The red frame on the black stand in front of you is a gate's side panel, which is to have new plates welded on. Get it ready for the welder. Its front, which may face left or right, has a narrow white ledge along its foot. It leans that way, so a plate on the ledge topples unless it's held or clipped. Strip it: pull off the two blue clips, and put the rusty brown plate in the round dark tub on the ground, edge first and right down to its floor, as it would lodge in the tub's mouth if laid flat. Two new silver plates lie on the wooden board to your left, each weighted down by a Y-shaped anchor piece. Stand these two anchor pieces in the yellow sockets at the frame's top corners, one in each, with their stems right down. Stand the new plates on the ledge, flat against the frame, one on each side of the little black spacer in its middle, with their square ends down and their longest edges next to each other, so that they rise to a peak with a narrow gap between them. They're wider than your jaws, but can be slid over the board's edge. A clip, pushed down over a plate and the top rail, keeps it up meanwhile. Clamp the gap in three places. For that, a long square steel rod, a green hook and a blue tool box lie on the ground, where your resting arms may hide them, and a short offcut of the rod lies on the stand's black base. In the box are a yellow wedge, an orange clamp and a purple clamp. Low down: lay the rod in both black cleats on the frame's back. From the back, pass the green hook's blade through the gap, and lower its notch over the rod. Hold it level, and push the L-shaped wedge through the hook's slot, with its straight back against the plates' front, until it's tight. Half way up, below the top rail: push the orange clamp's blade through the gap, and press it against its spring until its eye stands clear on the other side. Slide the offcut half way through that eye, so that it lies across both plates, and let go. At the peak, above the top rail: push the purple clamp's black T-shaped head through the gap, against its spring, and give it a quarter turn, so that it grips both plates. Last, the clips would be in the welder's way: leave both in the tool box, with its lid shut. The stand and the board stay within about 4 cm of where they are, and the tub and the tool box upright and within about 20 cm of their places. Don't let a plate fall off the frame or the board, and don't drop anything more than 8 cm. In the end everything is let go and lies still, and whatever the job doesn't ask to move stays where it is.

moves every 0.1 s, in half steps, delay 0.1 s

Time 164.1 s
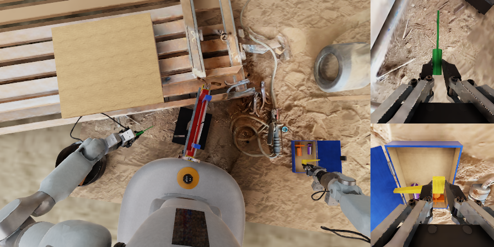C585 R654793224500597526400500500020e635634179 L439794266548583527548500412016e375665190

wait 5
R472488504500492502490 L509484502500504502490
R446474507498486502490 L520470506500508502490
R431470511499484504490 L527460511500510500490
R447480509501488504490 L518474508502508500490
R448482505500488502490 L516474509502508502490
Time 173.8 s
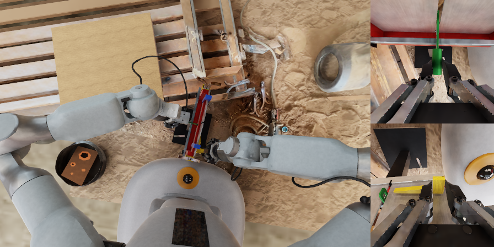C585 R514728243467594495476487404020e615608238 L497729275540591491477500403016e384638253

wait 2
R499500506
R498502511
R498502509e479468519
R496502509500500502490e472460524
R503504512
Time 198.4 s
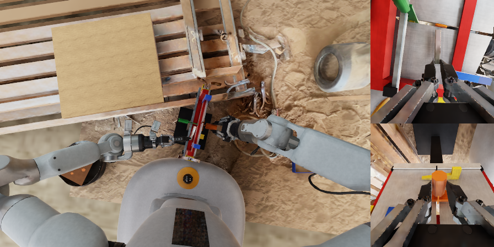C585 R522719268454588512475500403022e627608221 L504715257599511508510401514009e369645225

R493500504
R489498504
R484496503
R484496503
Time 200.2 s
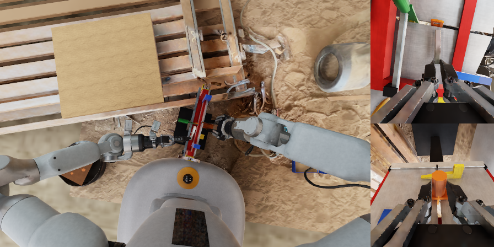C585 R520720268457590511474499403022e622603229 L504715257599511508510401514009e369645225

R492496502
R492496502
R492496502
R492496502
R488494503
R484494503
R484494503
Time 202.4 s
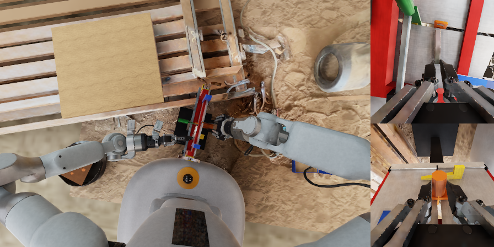C585 R520721269458590510474499404022e621602231 L507718258599510508509401512009e371648227

R486492503 L506500499
R486492503 L506500499
R486492503 L500500500
R486492503
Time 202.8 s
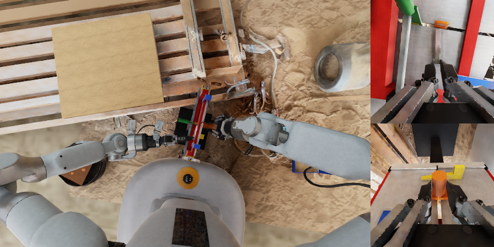C585 R520721269458590510474499404022e621602231 L507718258599510508509401512009e372648227

R486492503
R486492503
R486490503
R486490503 L501498506
R486492503 L502496510
R486492503 L502496510
R486492503 L502498510
R486492503 L503500512
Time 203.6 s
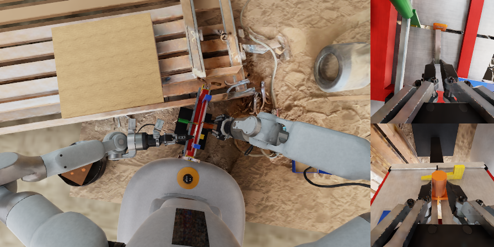C585 R520721269458590510474499404022e621602231 L507718259599510508509401513009e372648227

R486490503 L502498510
R486490503 L501498506
R486492503 L501496506
R486492503 L501494506
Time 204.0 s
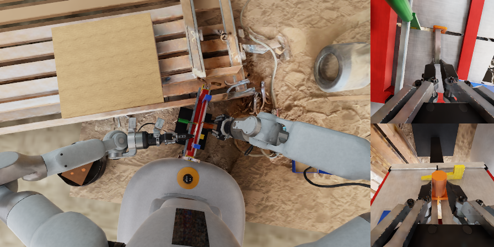C585 R520721269458590511474499404022e621602231 L508718260599510508509401513009e372648228

R486490501 L501494506
R486490501 L501492506
R486492501 L501492506
R486492501 L502492508
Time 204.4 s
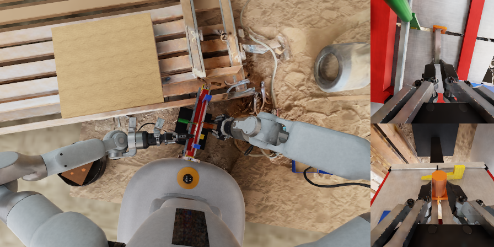C585 R520721269458590511473499404022e621602231 L508717260599510508509401513010e372649228

R486490501 L502492508
R486490501 L501492506
R486492501 L502494510505500497491
R486492501 L501498514511500496491
R486490501 L501504514510498498491
R486490501 L503504514508496498491
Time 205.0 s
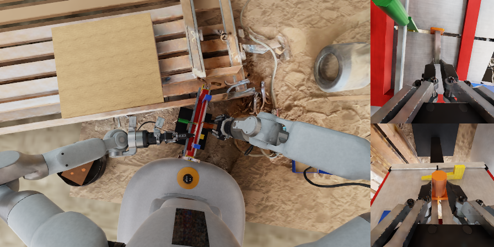C585 R520721269458590511473499404022e621602231 L508717260599508507507401509010e372649228

R486492501 L500500500500500500491
R486492501 L500500500500500500491
R486490501
R486490501
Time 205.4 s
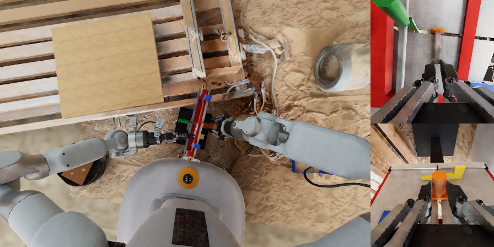C585 R520721269458590511473499404022e621602231 L508717261599507508507401507009e373650228

R486492501
R486492501
R486490501 L498500500
R486490501 L498500500
R486492501 L498502502502500502491
R486492501 L498502502
R486490501 L499502506
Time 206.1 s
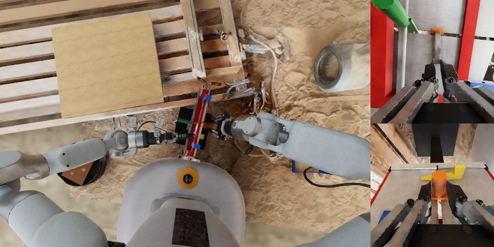C585 R520721269458590511473499404022e621602231 L508717261599508508507400507009e373650228

R486490501 L500502510502500500491
R486492501 L503502512506498499491
R486492501 L503502514508496498491
R486490501 L503502512506498499491
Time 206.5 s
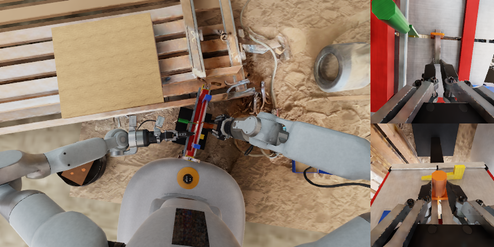C585 R520721269458590511473499404022e621602231 L508718263599507509506400503009e373651228

R486490501 L504502511504498499491
R486492501 L505502513
R486492501 L505500513502498500491
R486490501 L503500514
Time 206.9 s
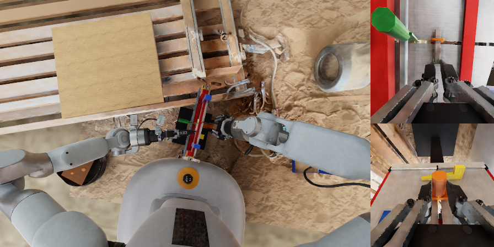C585 R520721269458590511473499404022e621602231 L509718264599506511506400501010e374652229

R486490501 L503500516502496500491
R486492501 L503500516
R486492501 L504502507
R486490501 L501502504
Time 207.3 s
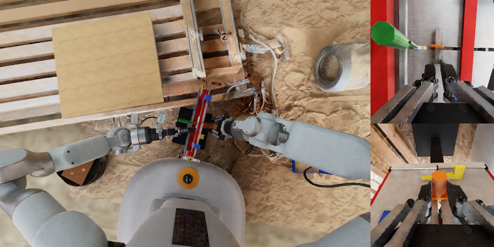C585 R520721269458590511473499404022e621602231 L510718267599506512506400501010e375653229

R486490501
R486492501
R486492501
R486490501
R486490501
R486492501
R492494502
R500496500
R500496500501498504515
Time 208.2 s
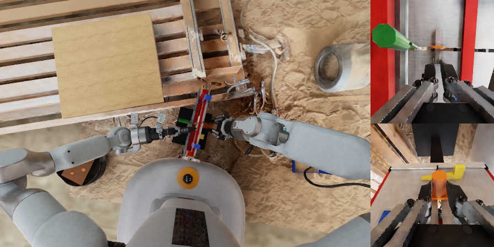C585 R520721269457590511474499403022e621602230 L510718267599506512506400501010e375653230

R498496500500500502515
R496498501500500500512
R500500498500500500505
hold
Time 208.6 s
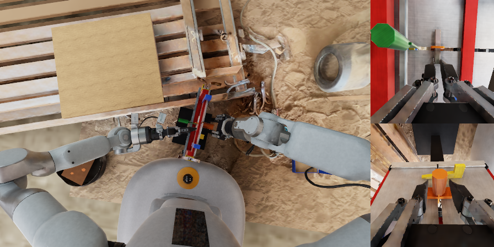C585 R520720269456589511474499403035e621602230 L510718267599506512506400501010e375653230

hold
hold
L500500500500500500514
L500500500500500500511
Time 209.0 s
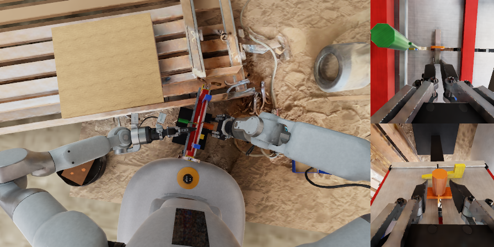C585 R520720269456589511474499403035e621602230 L510718267599506512506400501010e375653230

L500500500500500500509
hold
hold
hold
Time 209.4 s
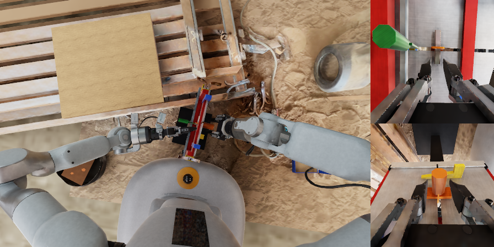C585 R520720268456589510474499403035e623601227 L509718267599505512505400501019e374651229

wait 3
R514474497 L471498496
R527450494 L441496492
R522460499 L452502494
R537480492e516474462 L459502492
R559490481e524476442 L449494492
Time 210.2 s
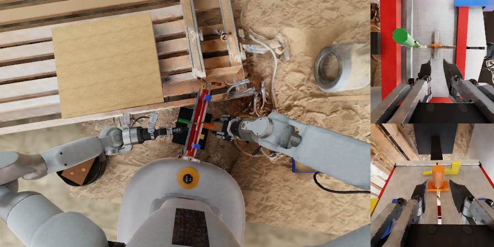C585 R525714267456589510475499403035e626598221 L501717266599505512505400500019e371647227

R560490485 L444498496
R558502486500506500500 L448496495
R562512485500508502500 L445494493e482476473
R566516482500510502500 L441496494e482476471
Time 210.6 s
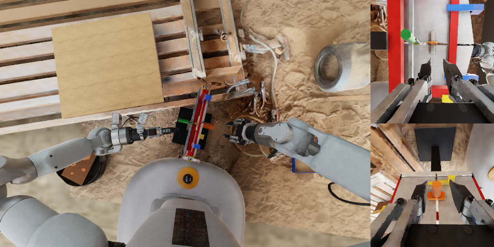C585 R539714263456589512472499404035e631597208 L489715266599505512505400500019e368642223

R563524487500514500500 L444494498
R559532487498516500500 L445494500
R561538489498516502500 L444494498
R540524496500510502500 L465498497
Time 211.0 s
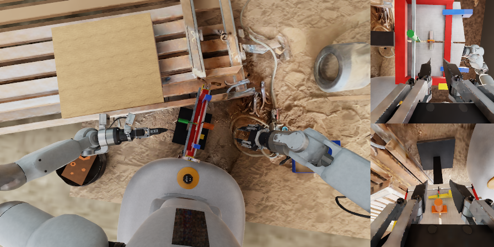C585 R551720260457589516463499407035e635601195 L478713266599505512505400500019e365638220

R540526496500510500500 L487504497
R552532493500512500500 L499502496
R565542488498518500500 L499502496
R541526493498512500500 L501502496
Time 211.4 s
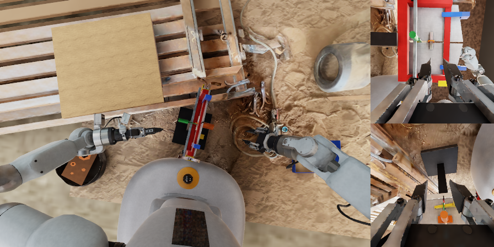C585 R560726259458589520455498411035e637605187 L476714266599506513506400500019e364636219

R541526493498510500500e502522463 L501502496
R552532493500514500500e503526454 L499502496
R565540490498518500500
R542524495500510500500
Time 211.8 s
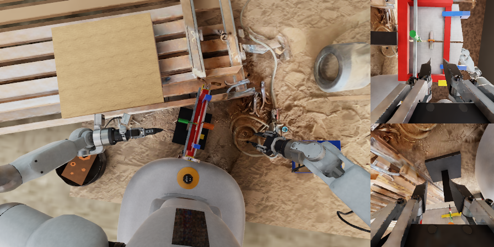C585 R569732257459588522448497415035e637609179 L476714266599506512506400500019e364636219

R543526493500510500500
R551534491500514502500
R567544488498518500500
R545528492498510500500
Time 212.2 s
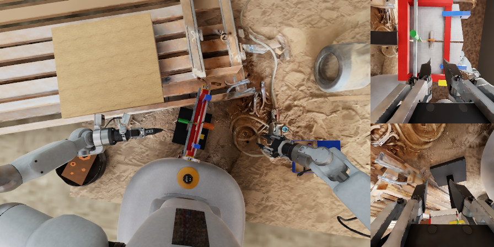C585 R579739255460588526441497420035e637611174 L476714265599506512506400501019e364636219

R543526493498510500500
R553532491500514500500
R568542485498518498500
R545528490498512500500
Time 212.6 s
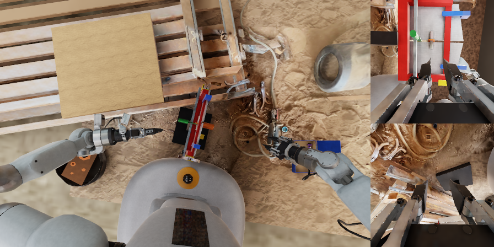C585 R588745253462588529434496425035e637612172 L476714265599506512506400501019e364636219

R545528492500510500500
R554534493500514500500
R568544485498516498500
R545528490498510498500
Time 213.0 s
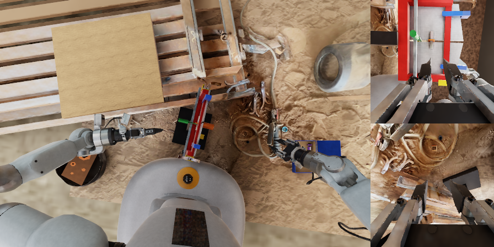C585 R598751251464588532427495431035e637612174 L476714265599506512506400501019e364636219

R547528490498510498500
R554532493500514500500
R570542485498516498500e502508518
R545528488498508500500e500510508
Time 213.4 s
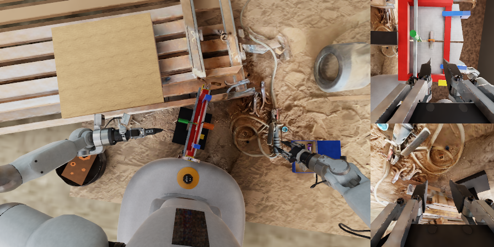C585 R607757249467588534422494438035e637612178 L476714265599506512506400501019e364636219

R545526492500510500500
R554532495500514500500
R568542485498516498500
R547528490498508498500
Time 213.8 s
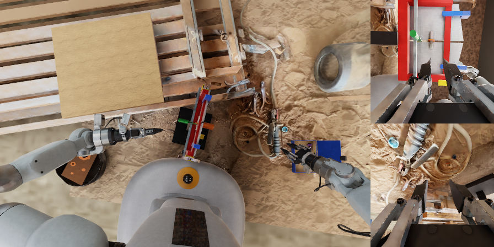C585 R617763248469587537416493446035e637614182 L476714265599506512506400501019e364636219

R547528488498508498500
R556534492500514500500
R568542485498516498500
R545526488498508498500
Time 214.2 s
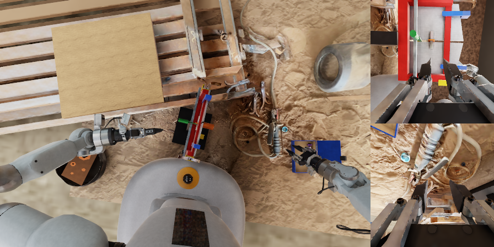C585 R627770245472588539412492453035e637617188 L476714265599506512506400501019e364636219

R543524493500508498496
R554532495500516498500
R568540485497518497500
R543524491500510498500
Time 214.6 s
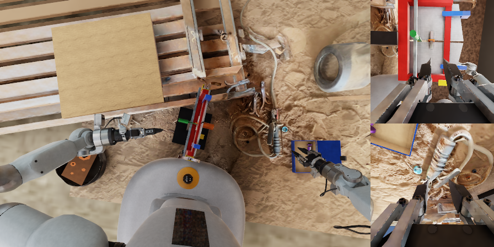C585 R636776243476588541408492463032e636622193 L476714265599506512506400501019e364636219

R545524492499510496500e497526503
R554532495500518498500e495536505
R567538488499520496500
R543524493499510496500
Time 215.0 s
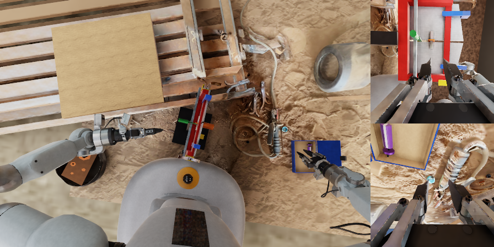C585 R646782241482589543404494473032e635628195 L476714265599506512506400501019e364636219

R543522493499512496500
R554530495501520496500
R561534487499520494500
R541522491499512496500
